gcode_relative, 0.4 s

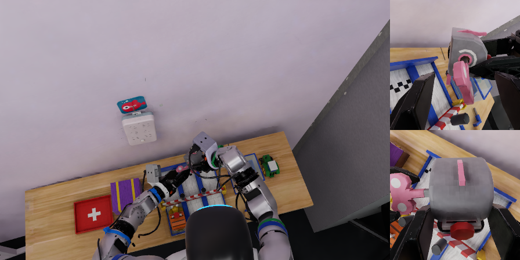R 353 12 144, 23 53 -82, 70 -68 -24, 50. L 322 70 150, 69 -69 -24, -30 -57 76, 60. Camera -32 31 1159, 44 -1 -90, -5 -100 -1

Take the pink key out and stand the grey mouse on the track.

T1 G91 G1 X0.0 Y0.0 Z0.0 A0.0 B0.0 C0.0 S8.0
T2 G91 G1 X-0.3 Y-0.1 Z0.3 A-1.1 B1.4 C0.6 S0.4
